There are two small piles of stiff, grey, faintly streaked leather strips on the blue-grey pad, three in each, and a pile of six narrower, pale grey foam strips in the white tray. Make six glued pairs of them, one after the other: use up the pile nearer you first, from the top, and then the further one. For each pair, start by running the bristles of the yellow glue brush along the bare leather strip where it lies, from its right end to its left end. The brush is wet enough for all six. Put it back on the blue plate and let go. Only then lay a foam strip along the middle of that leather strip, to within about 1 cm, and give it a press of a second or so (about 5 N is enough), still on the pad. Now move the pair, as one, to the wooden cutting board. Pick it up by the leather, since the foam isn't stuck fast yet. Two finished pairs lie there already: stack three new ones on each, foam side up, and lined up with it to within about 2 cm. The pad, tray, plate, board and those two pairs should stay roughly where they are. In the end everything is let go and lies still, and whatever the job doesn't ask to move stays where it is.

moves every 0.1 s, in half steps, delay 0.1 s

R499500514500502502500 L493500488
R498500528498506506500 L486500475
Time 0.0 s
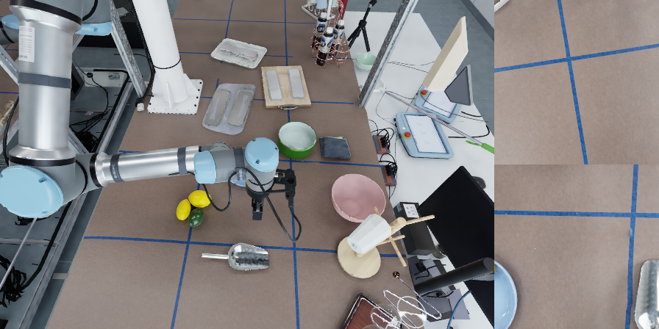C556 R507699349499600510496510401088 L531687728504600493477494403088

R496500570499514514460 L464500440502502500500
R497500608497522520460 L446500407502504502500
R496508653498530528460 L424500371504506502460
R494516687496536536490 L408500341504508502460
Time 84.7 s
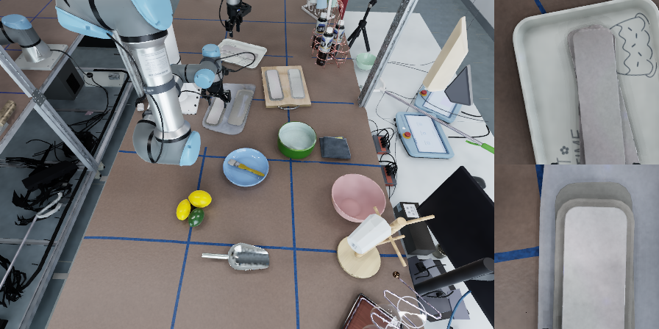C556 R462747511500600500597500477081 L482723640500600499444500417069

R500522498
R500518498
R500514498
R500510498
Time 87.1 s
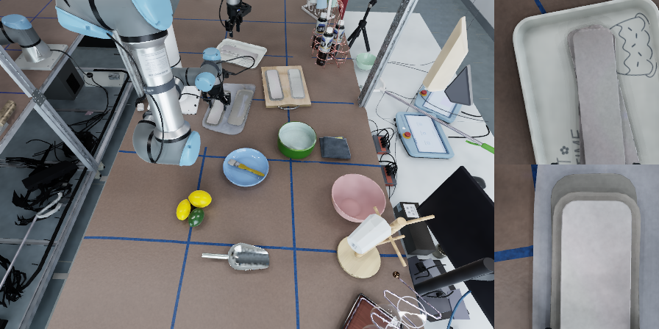C556 R462751511500600500597500477075 L482723640500600499444500417069

R502426502
R517406509
R531392514502496498500
R562404530502492498500
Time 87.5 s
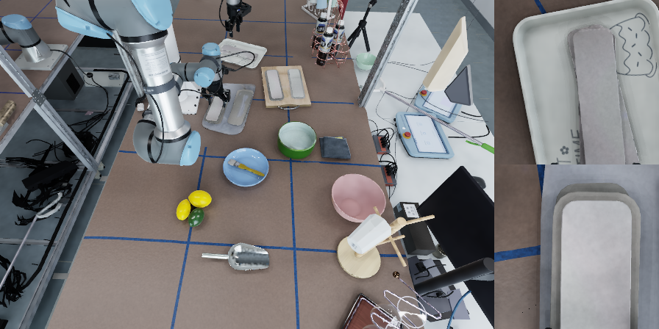C556 R462744511500600500597500477075 L482723640500600499444500417069

R589418543502486500500
R622442558500482500500
R649462569500478500500
R669480578500476500500
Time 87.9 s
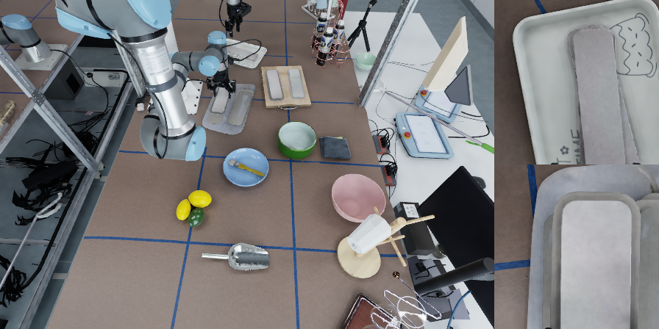C556 R472734516500600500598500482075 L482723640500600499444500417069

R682488583500474500500
R688492586500472500500
R692492588500472500500
R688492586502472498500
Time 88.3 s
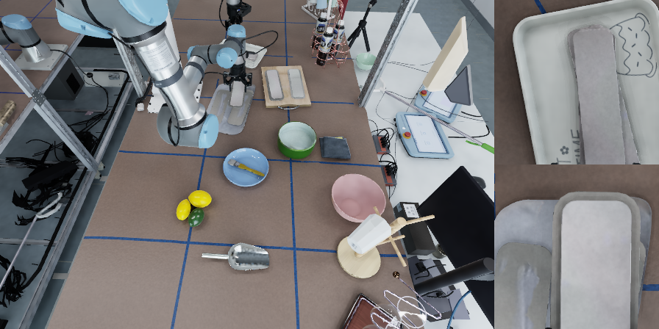C556 R492733525500600500600500492075 L482723640500600499444500417069

R682492583502474498500
R657492572502478498500
R636492562500480500500
R599494544500486500500
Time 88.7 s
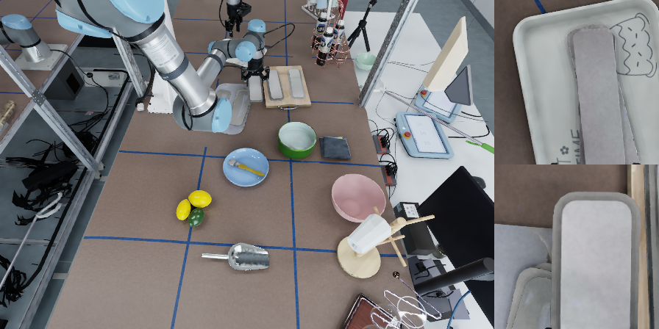C556 R513733535500600500600500503075 L482723640500600499444500417069

R570494532500490500500
R545494519
R527494510
R516494507
